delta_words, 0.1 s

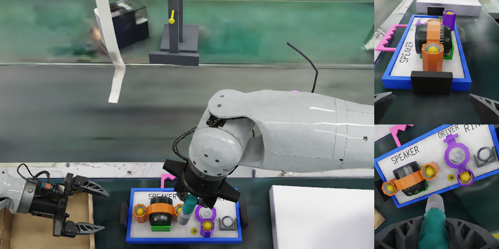R 16 648 267, -17 99 -3, 90 14 -41, 24. L -199 790 303, 87 50 0, 0 0 -100, 76. Camera 855, 1 81 58, 100 -1 0

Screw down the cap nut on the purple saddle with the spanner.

R right 17 down 3 away 1 tipaway 3 ccw 17 tipright 3 close 24 L right 0 tipaway 0 open 1
